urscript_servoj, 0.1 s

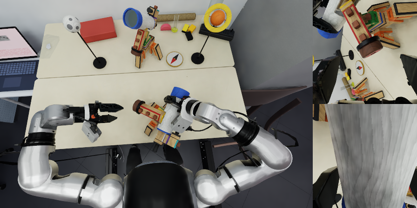R joints -98 -87 77 -28 6 -9 52, 278 -73 195, 38 44 -82, 29 78 55, 75. L joints -102 91 -98 17 -34 -79 -50, 240 135 231, 10 -84 -54, -26 50 -83, 74. Camera 138 0 703, 27 -1 -96, -5 -100 0
servoj([-1.7122, -1.5100, 1.3487, -0.4845, 0.0987, -0.1643, 0.9068]) # right
rq_move(20) # right
servoj([-1.7833, 1.5901, -1.7051, 0.3036, -0.6009, -1.3779, -0.8647]) # left
rq_move(23) # left

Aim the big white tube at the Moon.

servoj([-1.7093, -1.5306, 1.3483, -0.4988, 0.0962, -0.1623, 0.8950]) # right
rq_move(53) # right
